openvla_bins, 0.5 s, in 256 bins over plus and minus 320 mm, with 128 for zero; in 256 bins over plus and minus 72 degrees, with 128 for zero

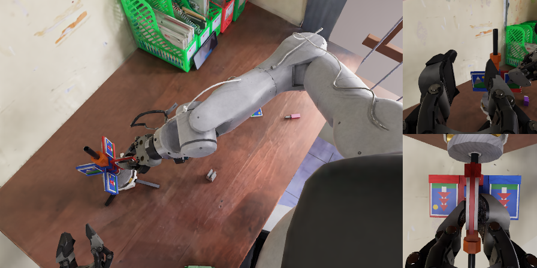R -194 70 691, -75 32 58, 15 94 -32, 13. L -240 193 518, -33 -94 6, 93 -31 22, 31. Camera 903, 0 -36 -93

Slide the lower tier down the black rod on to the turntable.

128 129 131 128 128 128 0 128 128 128 128 128 128 67
